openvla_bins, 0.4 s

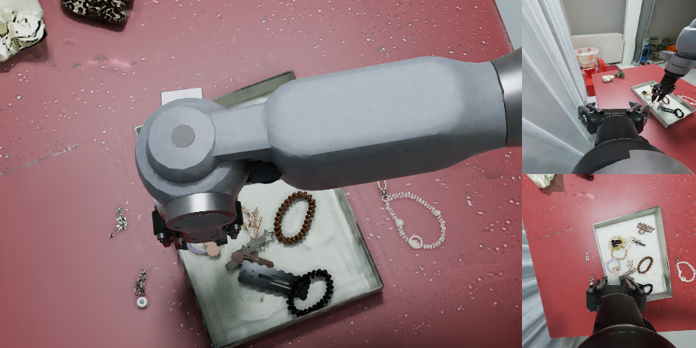R -69 78 982, -3 32 95, 99 -11 7, 33. L -315 141 803, 0 -59 81, 100 1 1, 102. Camera 1021, 0 -31 -95

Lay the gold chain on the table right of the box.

150 114 135 128 127 119 85 128 128 128 128 128 128 255
